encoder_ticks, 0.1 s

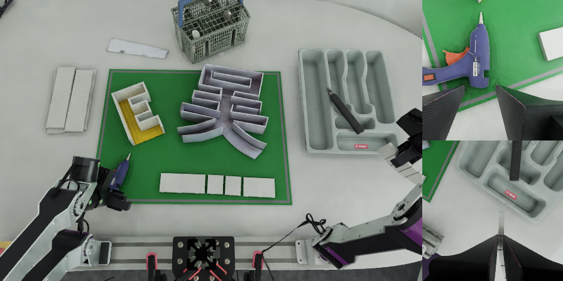R joints -42 96 77 -71 -1 -72, 222 -490 161, 0 0 -100, 52 -85 0, 7. L joints -9 56 15 -33 3 10, 158 262 32, 26 -9 -96, -32 -95 0, 44. Camera 0 -6 861, 35 -2 -94, -1 -100 1
1571,3142,2927,1244,2039,1224,7,1946,2686,2219,1669,2078,2162,44

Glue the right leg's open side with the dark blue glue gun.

1571,3142,2927,1244,2039,1224,0,1947,2620,2298,1540,2077,2164,44
